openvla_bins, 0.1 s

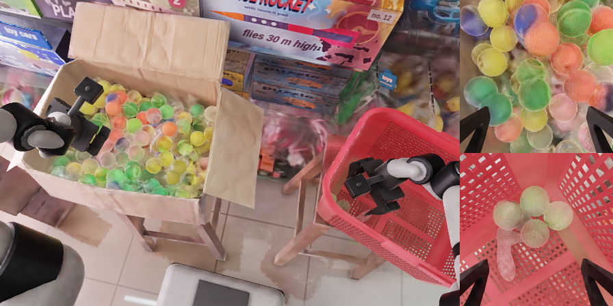R 322 108 835, -33 54 78, -36 -83 42, 89. L -329 -62 783, 4 -9 99, 85 52 2, 89. Camera 1558, -1 -40 -91

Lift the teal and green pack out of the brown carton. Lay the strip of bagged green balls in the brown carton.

128 128 128 128 128 128 252 128 128 128 128 128 128 253
